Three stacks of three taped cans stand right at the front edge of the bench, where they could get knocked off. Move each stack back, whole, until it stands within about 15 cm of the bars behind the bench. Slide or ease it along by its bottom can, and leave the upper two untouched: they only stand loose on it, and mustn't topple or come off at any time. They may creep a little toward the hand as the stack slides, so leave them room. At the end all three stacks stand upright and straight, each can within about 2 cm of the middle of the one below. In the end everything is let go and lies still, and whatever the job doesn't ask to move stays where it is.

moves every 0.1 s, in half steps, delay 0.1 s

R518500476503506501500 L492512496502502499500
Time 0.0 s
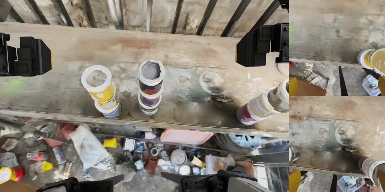C566 R565567304498588548600500504094 L438567298499588547600500502094

R535500451508514502500 L486524490504504495500
R540494437513516501500 L484526487506508494500
R536486431522516500500 L489524483513514494500
R533492430523514499500 L493528483517518493500
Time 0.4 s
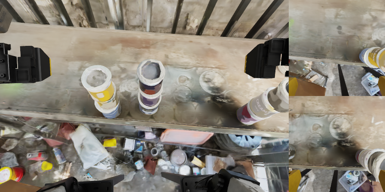C566 R570569297502587549600501495094 L435573297501589545600498503094

R534502427522516497500 L496536479516520492500
R520498451518508498500 L501524487513520491500
R513508455520508494500 L508534490516524492500
R516522451523508492500 L509546492521530491500
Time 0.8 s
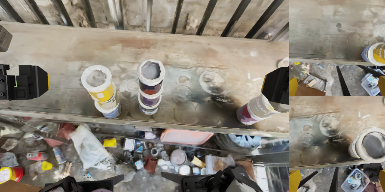C566 R577570285510582556598501482094 L433580294506587549600494497094

R516530441524512489500 L512558485522532490500
R513536455524506486500 L518560488527534490500
R513546472524502486500 L527562490529536490500
R512556478524500486500 L532562491531538489500
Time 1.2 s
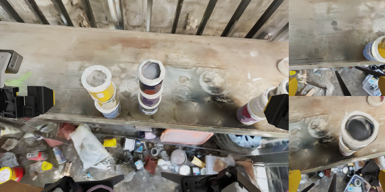C566 R582577276522575563595497470094 L432593291516583554599490486094

R502534492518494491500 L527534497525530491500
R502532503519488490500 L529532497525528491500
R515538512523486487500 L531540499531526492500
R521558506524488489500 L536560493530528487500
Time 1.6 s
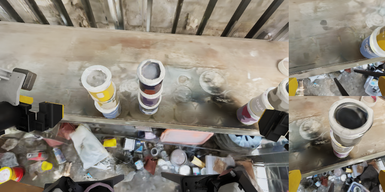C566 R586587273528568568594496466094 L435604289527577558595487473094

R508538509521486488500 L533540495527522490500
R504536514523480487500 L537534497529522490500
R511542517527478487500 L541538497533522488500
R514560514528478488500 L549550491533524485500
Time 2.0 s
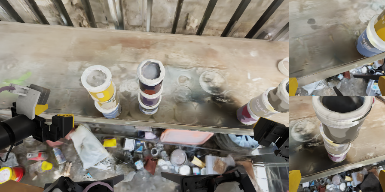C566 R590597273529561574594495467094 L439615288537569562591486462094

R505540516524478489500 L540532495527520487500
R498542518524476493500 L542524498527520487500
R500548519526476495500 L544522502532520486500
R498566516527478501500 L554528498533522485500
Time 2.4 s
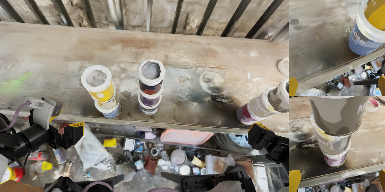C566 R593608274526552582596495473094 L445624286545560566587486452094

R494546513524482501500 L548518497526518485500
R494536516522482500500 L549504501524520486500
R499526517522482497500 L549494508527522490500
R497532514521484503500 L549494508526524488500
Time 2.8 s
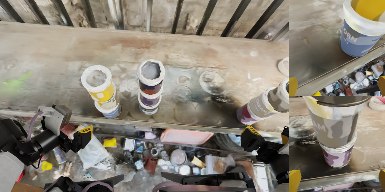C566 R594619275518545587598499480094 L451629286552551568583490445094

R493526512519486504500 L544494505522520486500
R495510511514488500500 L534492501516516487500
R498502511514490496500 L530488502515514490500
R501500512512490492500 L526486507516514492500
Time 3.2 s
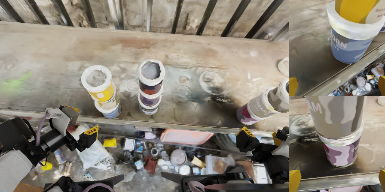C566 R594625277512541591599505485094 L455630288559544568578493438094

R499504513509490496500 L526486507514514493500
R499504513511490498500 L527486504512512492500
R499504513511490498500 L526486502512512492500
R494504513511490498500 L524488503511512491500
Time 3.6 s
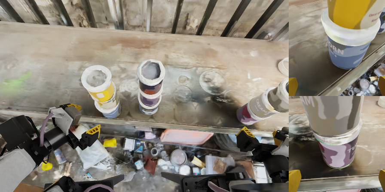C566 R596628278511539592599503487094 L457629289561541568575498433094

R493502512509490496500 L523488502511512491500
R494498509508492497500 L521490498508508490500
R493492507508492497500 L517488496506506491500
R494488506508494497500 L517490496503506491500
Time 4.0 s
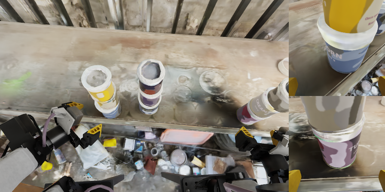C566 R596630278508538592599503490094 L458629290563538567573500431094

R497488507508494497500 L515488497504506492500
R497488507508494497500 L513488498504506492500
R497488507508496497500 L509490499504504495500
R499488506505496497500 L506494498
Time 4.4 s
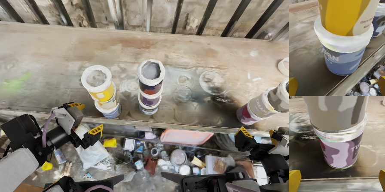C566 R595629279507537593600503491094 L459628290565536566572499430094

R499490503 L504496499
R501494502
R503494501
R504496499
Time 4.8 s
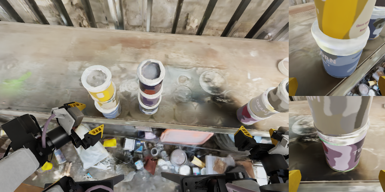C566 R595629279506535593600504492094 L460628289567535566571498430094

R504496499
R504496499
R506496501
R506496501
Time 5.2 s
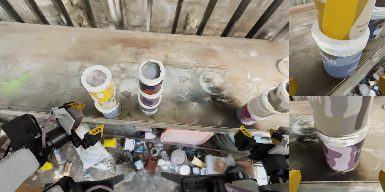C566 R595628279506535594600503493094 L460628289566535566571499430094

R504498499
R504498499
R504500499
hold
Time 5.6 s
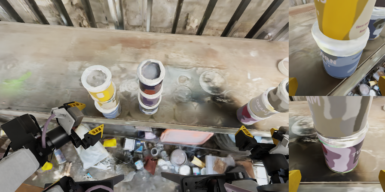C566 R595628279506535594600502493094 L460628289566535566571499430094

hold
R503504505504498502500 L502502503502504496500
R508504509508494502500 L506504508504508492500
R511508524518484502500 L518508517509518485500
R510506534527478501500 L528506525515526478500
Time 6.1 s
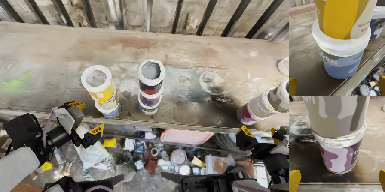C566 R597629280505533594600501494094 L461629290568533565569500428094

R505504540530472506500 L532502527516532473500
R496502541531470511500 L532496530513532470500
R492498542531468511500 L531490532515534471500
R488496539529468512500 L533490528512534471500
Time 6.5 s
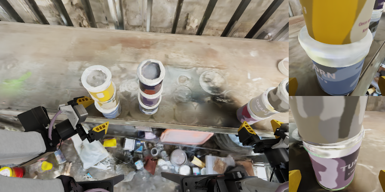C566 R600630287492520598600499509094 L466631295580520556557500418094

R483496533525472512495 L529488522510530475495
R484494527521476510495 L524490518505524478495
R485496517514482510493 L515492512502516484493
R485498510508488509493 L508494509499510488493
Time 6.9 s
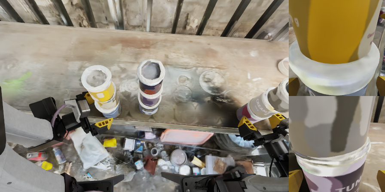C566 R599630293477508597597500523089 L471630298589509544544501410088

R488498503504494507493 L503496508496506491493
R488502501503496505493 L500500507496504493493
R491504501503498505493 L498502508497502495493
R491506501502498506493 L497502509499502496493
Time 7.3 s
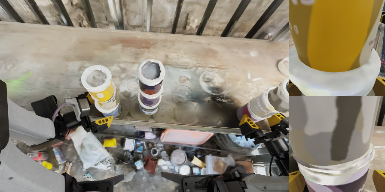C566 R599629294474505596597500526078 L472629298591506541542500409078

R491508504500496507493 L498504511498502497493
R491508504498496508493 L499504513497502495493
R493510522497492507493 L498506533498504497495
R498510540499486506495 L496506553495506496495
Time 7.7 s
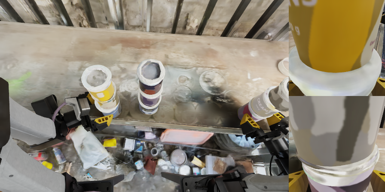C566 R598629295472504596596499528072 L472629299591505541541501409073

R499510560496482508495 L495506575495506496506
R504512572492482513506 L495506590494504499500
R504514560489488519500 L495508575491502497500
R506516560485492522500 L496510577486500497500
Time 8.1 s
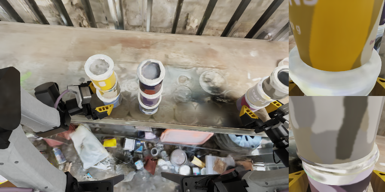C566 R598628305460503592591491540072 L472629310593504536536504407073

R508516567485494522500 L495510583485500496500
R510516570488494518500 L495508587491498497500
R511516572488498518500 L495508590492496498500
R514516575487500516500 L495512590485494496500
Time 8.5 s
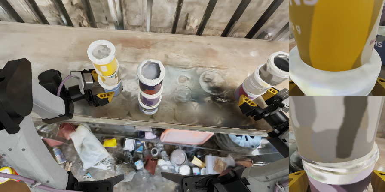C566 R599629315452502588587494548072 L472629322594504534534504406073

R512514573487502513500 L494508588489492498500
R514512575489506509500 L493510591492490498500
R515514577491508508500 L492508596493488500500
R517514573493508507500 L492508594494488499500
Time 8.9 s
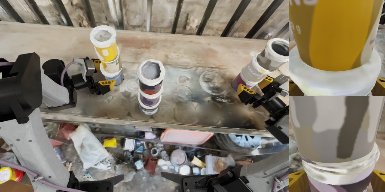C566 R600629327448503585585499552072 L472629334594504535535500406073

R517514577493510507500 L494508595494486499500
R519514579494512506500 L493510598494484499500
R516514575494514506500 L492508594496484501500
R517514577493514507500 L492508596497482499500
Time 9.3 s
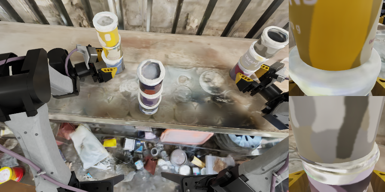C566 R600629340447503585585499553072 L472629348592504538539499408073

R520514581492516506500 L490510600498480501500
R522512577493516504500 L491510595497480499500
R520514578495518503500 L490510598497478499500
R522514581495518503500 L491510602497478499500
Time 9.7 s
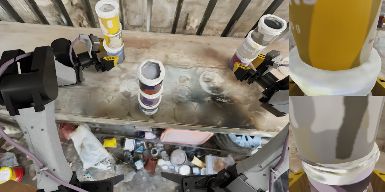C566 R601629352448504585585500552072 L472629361590504544544499410073

R521514568496516505500 L491510588497480499500
R519514562496518505500 L490508579500478500500
R520514556496518505500 L489508574498480501500
R518512546495518503500 L490508564498480501500
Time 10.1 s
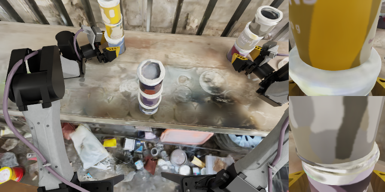C566 R602629362451504587587501550072 L472629372587505549549498413073

R515512533495516503500 L490508550500482500500
R517512518497514502500 L488508532501486502500
R517512511497512502500 L487508523500488500500
R523512492497510502522 L473508510499490503521
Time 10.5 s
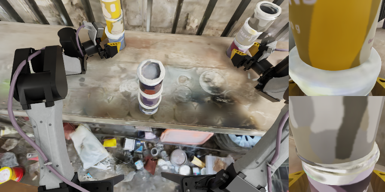C566 R603629366453505588588501547072 L472629376584505553554497416073

R528512477496510501522 L462508501498492504521
R534506454489508498513 L440500485496492508512
R546498429485508496500 L421488468496494512500
R538478441495506489500 L425468478506494513500
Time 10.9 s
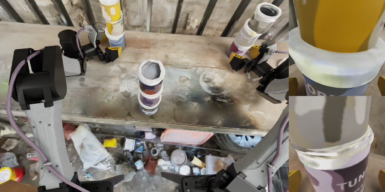C566 R605632363454510588589508545094 L470633374584510554554491417093

R511466440497510488500 L434448484509494518500
R477472433489514491500 L451442484504498521500
R464476423481518493500 L456430484506500527500
R480474448489516491500 L459428496521500524500
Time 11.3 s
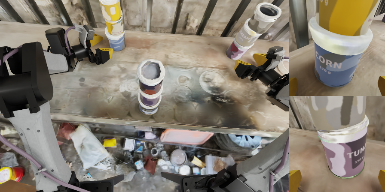C566 R605630352457517589590513541094 L463631369582520553556483419093

R475478459490520485500 L459422508527500526500
R460490457483524485500 L461424509515498523500
R444492448477528484500 L462416511512498526500
R460488464486522483500 L460412519521498524500
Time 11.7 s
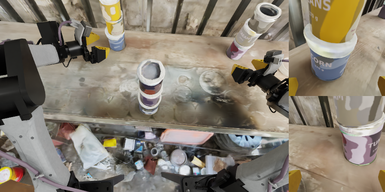C566 R598627343464526590593514533094 L461625365582529549555483418093

R462490465485524481500 L461416524525498524500
R458502458482528483500 L464430519519496521500
R447500449478530481500 L466438513513496520500
R463496462485526484500 L467442515514496517500
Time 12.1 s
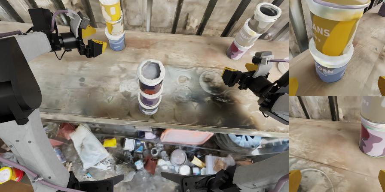C566 R587625337473537589596509526094 L460618366581534548555487417093

R471500459484530487500 L469446518519496514500
R465506451481532489500 L471452517519496511500
R453508440479534490500 L471460514515494509500
R473502456486530490500 L471460514514494507500
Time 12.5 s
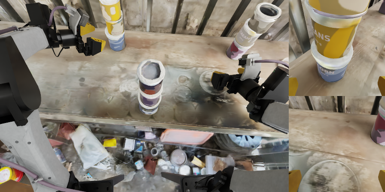C566 R577623331482546587598505518094 L459616366580536548555490417093

R478504452487532492500 L472462512513494508500
R472512444485532491500 L476464511512496507500
R459510434485532491500 L487474509508498504500
R480506451490530492500 L497490502
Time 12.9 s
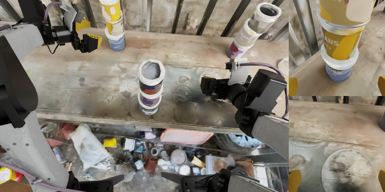C566 R567623324490553584599501510094 L456611368577536552557497418093

R486508449492530491500
R480512441491530489500 L502508499
R468512430491528489500 L502506499
R487506448496526491500 L502506499
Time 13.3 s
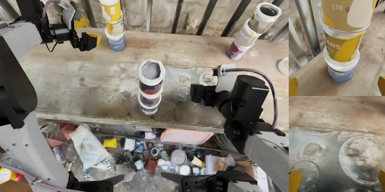C566 R557622316497559581600498506094 L455610368577536553557498418093

R496510447498526489500 L500506500
R491518436496522486500 L500506500
R479520425497520485500 L500504500
R496512447501520487500 L500504500
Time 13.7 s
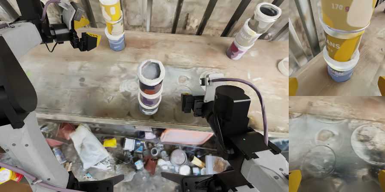C566 R549623306501562579600493505094 L455610368577536552557498418093

R502514448504518488500 L500504500
R497520442502514484500
R485526431503506483500 L500504500
R503516457507512488500
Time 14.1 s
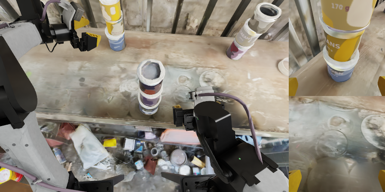C566 R542624296502563578599486509094 L456610368577536552557498418093

R500516464512510490500
R488518460513502487500
R482524454513498487500
R475514469520502494500
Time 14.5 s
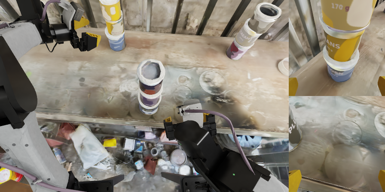C566 R535626288498562579597481517094 L456610368577536552557498418093

R465508480524506501500
R456508484526506502500
R486504493523512502500
R483494507527518511500
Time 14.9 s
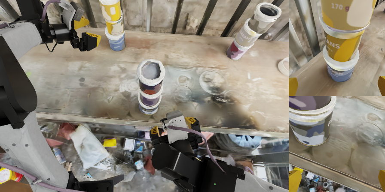C566 R523629283491557582595479525094 L455610368577536552557498418093

R471484517529522522500
R467490515527520518500
R478488514522518515500
R478476522522520519500
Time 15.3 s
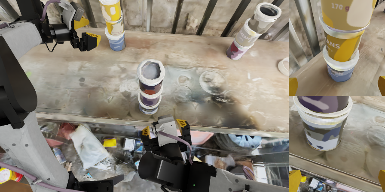C566 R516630283490549587597485520094 L455610368577536552557498418093

R482478524521520517500
R485482524519520514500
R490484521517518511500
R493482519517516511500
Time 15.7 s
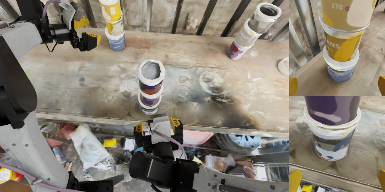C566 R511630285491544589599491514094 L455610368577536552557498418093

R495482518517516511500
R498484518515516509500
R498484518513516508500
R498484516513514508500
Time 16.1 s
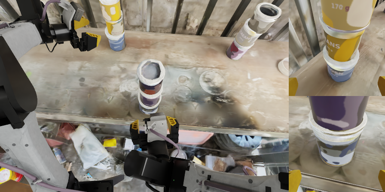C566 R508630287492541591599495511094 L455610368577536552557498418093

R503484512512512507500
R508486509512512504500
R510486508511510502500
R510484508509510503500
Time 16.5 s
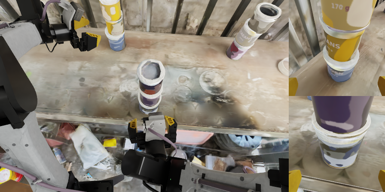C566 R507630287492540591599497510094 L455610368577536552557498418093

R511484509509510503500
R508484509509510503500
R507486507509508503500
R506490506507506503500
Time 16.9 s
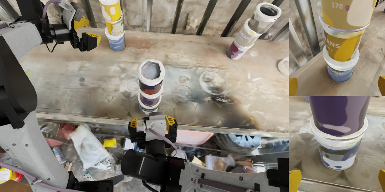C566 R508628288494537593600498508094 L455611368577536552557497418093

R507496503
hold
hold
hold
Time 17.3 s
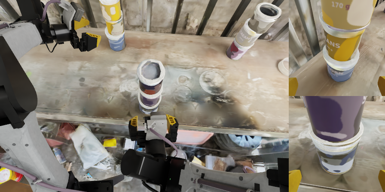C566 R508627289495535594600499506094 L455611368577536552557497418093

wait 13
R496506505503504498500
R492508510508508497500
R487508523518518498500
R478498536527526501500
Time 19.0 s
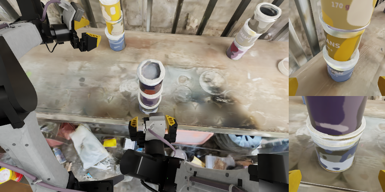C566 R508630289497534594600497504094 L456611368577536552557497418093

R484494544533532500500
R494492545534536494500
R507490543531540489500
R510488541529540486500
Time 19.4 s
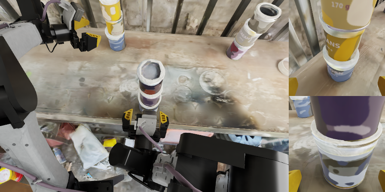C566 R504632296510521597600500490094 L456611368577536552557497418093

R512484536525536491495
R514486529519532485495
R514488517513524487493
R509488511508516490493
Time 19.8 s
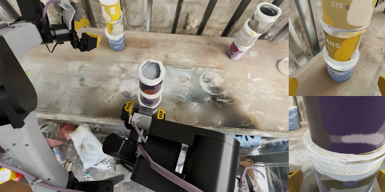C566 R504632301526509596597500474088 L456611368577536552557497418093

R506490506504510492493
R503490505504506495493
R501494504502506496493
R502496503500504493493
